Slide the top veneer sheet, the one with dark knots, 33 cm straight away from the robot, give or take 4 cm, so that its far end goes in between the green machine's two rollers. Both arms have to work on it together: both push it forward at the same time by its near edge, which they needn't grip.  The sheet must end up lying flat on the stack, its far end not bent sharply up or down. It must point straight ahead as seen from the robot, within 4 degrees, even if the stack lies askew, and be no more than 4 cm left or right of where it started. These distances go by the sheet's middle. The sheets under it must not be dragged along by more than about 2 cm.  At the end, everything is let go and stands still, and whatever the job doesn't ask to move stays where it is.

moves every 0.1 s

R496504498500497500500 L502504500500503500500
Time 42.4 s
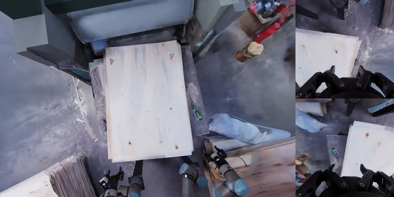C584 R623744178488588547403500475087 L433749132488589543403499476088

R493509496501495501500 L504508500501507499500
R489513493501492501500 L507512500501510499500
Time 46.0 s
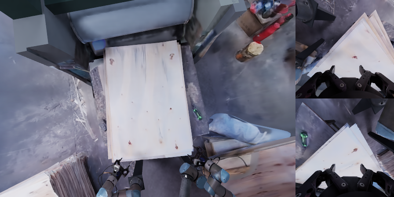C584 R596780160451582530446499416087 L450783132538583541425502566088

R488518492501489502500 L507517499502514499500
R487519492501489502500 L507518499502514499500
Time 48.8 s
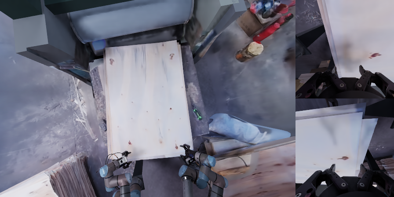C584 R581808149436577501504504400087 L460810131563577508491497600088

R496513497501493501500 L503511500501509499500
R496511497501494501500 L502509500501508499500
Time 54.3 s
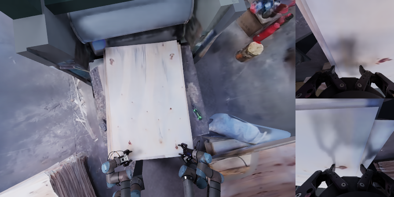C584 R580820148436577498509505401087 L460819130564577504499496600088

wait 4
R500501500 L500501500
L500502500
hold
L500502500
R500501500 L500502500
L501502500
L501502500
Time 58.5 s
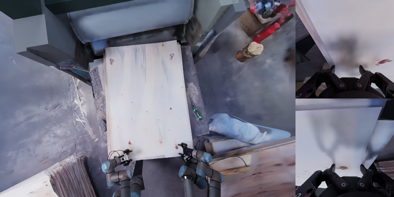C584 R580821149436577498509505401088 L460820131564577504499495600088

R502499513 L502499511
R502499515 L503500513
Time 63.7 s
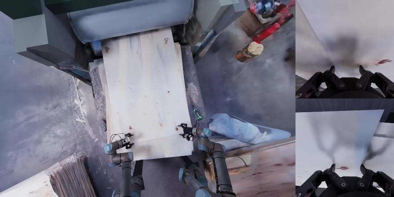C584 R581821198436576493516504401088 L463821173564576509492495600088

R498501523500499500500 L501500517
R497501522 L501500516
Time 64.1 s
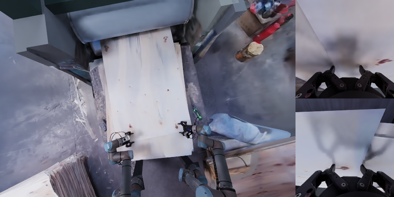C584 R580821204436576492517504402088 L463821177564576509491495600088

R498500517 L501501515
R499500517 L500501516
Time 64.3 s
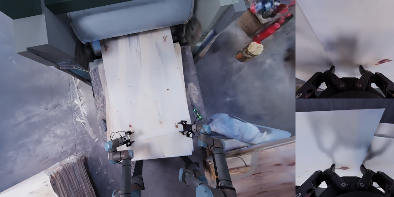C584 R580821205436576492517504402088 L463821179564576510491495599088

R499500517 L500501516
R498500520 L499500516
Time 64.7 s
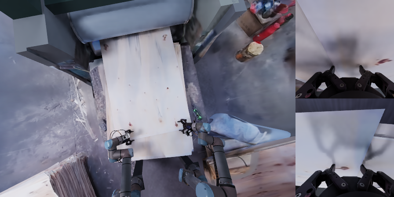C584 R580821209436576492517504402088 L463821182564576510491495599088

R498500518 L499500516
R497501517 L499500516
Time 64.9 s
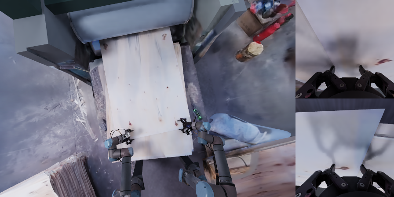C584 R579821212436576492518504402088 L463821184564576510491495599088

R498501517 L499500516
R498501516 L499501516
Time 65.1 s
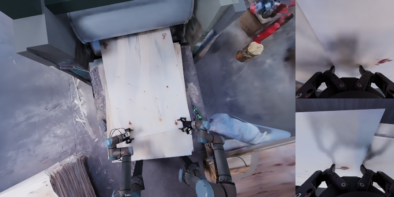C584 R579821214436576492518504402088 L462821186564576510491495599088

R498501517 L499500516500499500500
R498501517 L499501517
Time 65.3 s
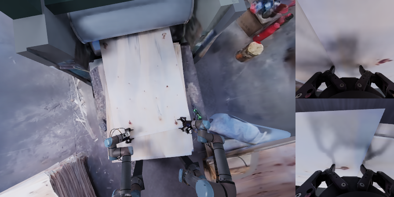C584 R579821215436576492518504402088 L462821187564576510490495599088

R497500520500499500500 L499501521
R497500520 L499501520
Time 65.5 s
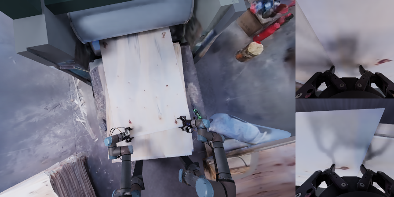C584 R579821217436576492518504402088 L462821189564576510490495599088

R497500518 L499501518
R497500520 L499501517
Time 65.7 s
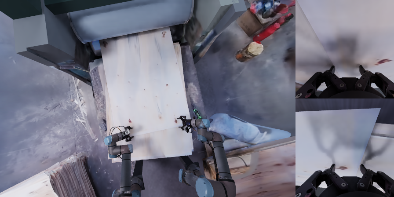C584 R579821218436576492518504402088 L462821191564576511490495599088

R497500524 L498501516
R496501523 L498501516
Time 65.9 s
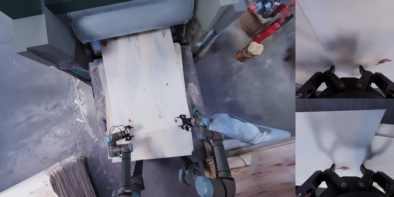C584 R578821221436576491518504402088 L462821193564576511490495599088

R496501520 L498500516
R496501518 L498500515
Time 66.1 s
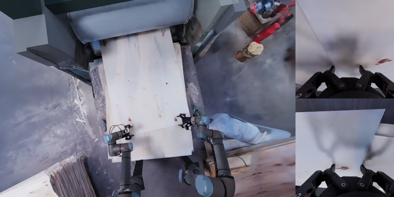C584 R578821223436576491518504402088 L461821195564576511490495599088

R497500517 L498500515
R497500519 L497500517
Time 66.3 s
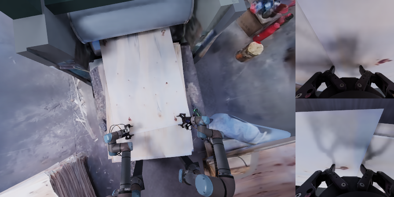C584 R578821224436576491518504402088 L461821196564576511490495599088

R496500523500499500500 L497500518
R496500522 L497500519
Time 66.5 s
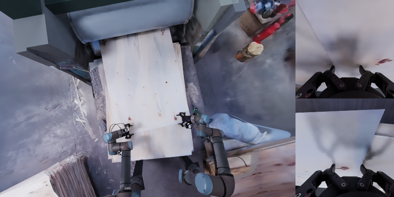C584 R577821227436576491519504402088 L461821198564576510490495599088

R496501520 L497500519
R496501518 L498500518
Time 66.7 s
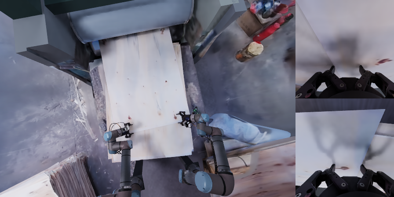C584 R577821229436576491519505402088 L461821200564576510490495599088

R495502517 L498501517
R495502516 L499501516
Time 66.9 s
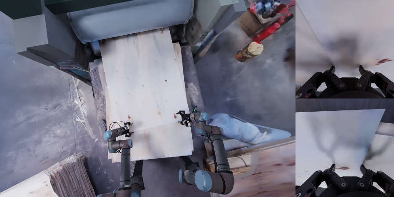C584 R576821231436576491519505402088 L460821202564576511490495599088

R495503516 L498501516500499500500
R495502516 L498501516
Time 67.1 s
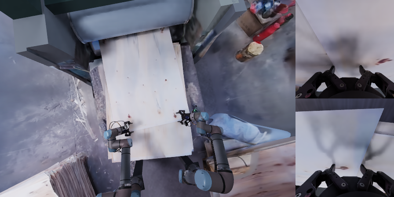C584 R576821232436576491519505402088 L460821204564576511490495599088

R495502519 L498501516
R496502519 L497501516
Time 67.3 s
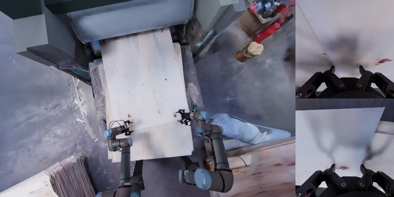C584 R576821234436576491519505402088 L460821206564576511489495599088

R496502521 L497501516
R495502524 L497501516
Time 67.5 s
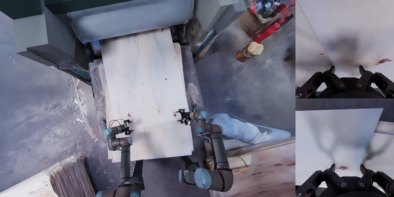C584 R576821235436576491519505402088 L459821208564576511489495599088

R495498520 L498497512
R496494520 L498493508
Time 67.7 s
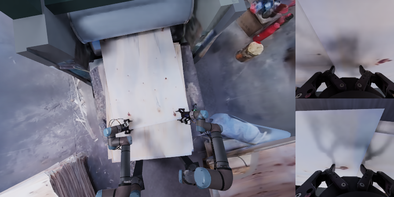C584 R575821237436576491519505402088 L459821209564576511489495599088

R496490514 L499489505
R497487508 L500486503
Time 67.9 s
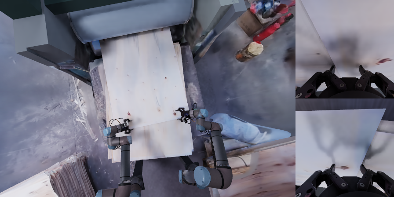C584 R575820239436576491519504402088 L459820210564576511489495599088

R497490504 L501489502
R498489500 L502487500
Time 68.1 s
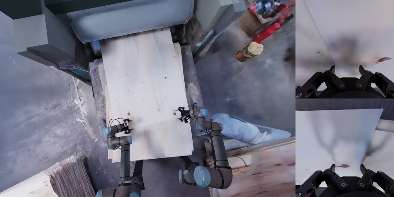C584 R575819240436576491519504402088 L459819210564576511489495599088

R498489498 L502487498
R498487496 L503486496
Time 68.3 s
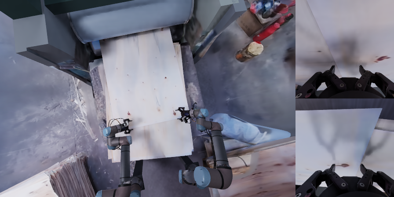C584 R574818239436576491519504402088 L459817210564576511489495599088

R498485495 L504485495
R498485494 L504485494
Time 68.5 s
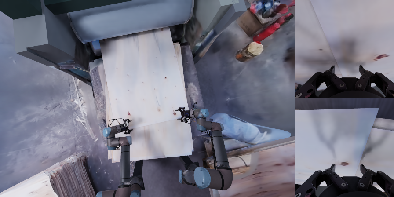C584 R574816239436576491519504402088 L459816210564576511489495599088

R498485493 L504485494
R498485493 L504485494
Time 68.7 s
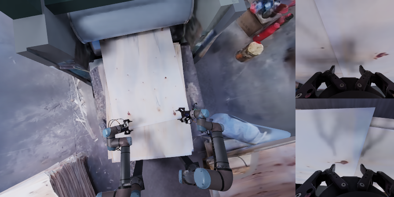C584 R574815238436576491519504402088 L460814209564576511489495599088

R498485493 L504486494
R499488495 L503489495
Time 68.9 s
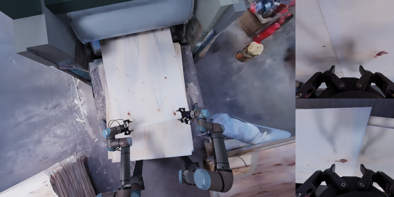C584 R574813237436576491519504402088 L460813208564576511489495599088

R499492496 L503493497
R498495498 L503496498
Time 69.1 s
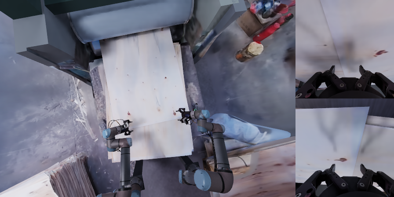C584 R574812237436576491519504402088 L460812208564576511489495599088

R498498499 L503498499
R500500500 L500500500
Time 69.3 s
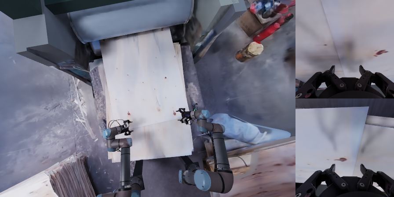C584 R574812237436576491519504402088 L461812208564576511489495599088

hold
hold
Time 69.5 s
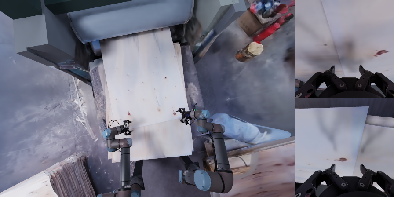C584 R574812237436576491519504402088 L461812208564576511489495599088

hold
hold
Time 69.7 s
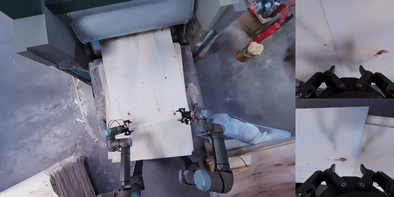C584 R574812237436576491519504402088 L461812208564576511489495599088

hold
hold
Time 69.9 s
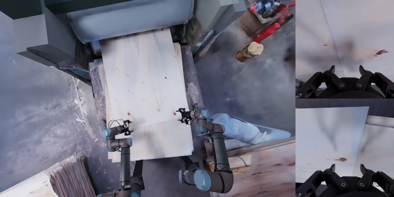C584 R574812237436576491519504402088 L460812208564576511489495599088

hold
hold
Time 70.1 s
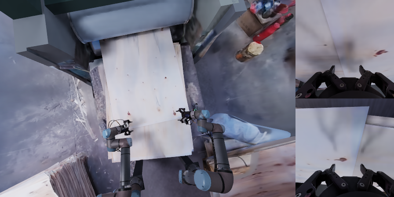C584 R574812237436576491519504402088 L460812208564576511489495599088

hold
hold
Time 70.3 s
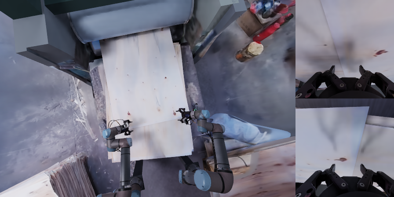C584 R574812237436576491519504402088 L460812208564576511489495599088

done
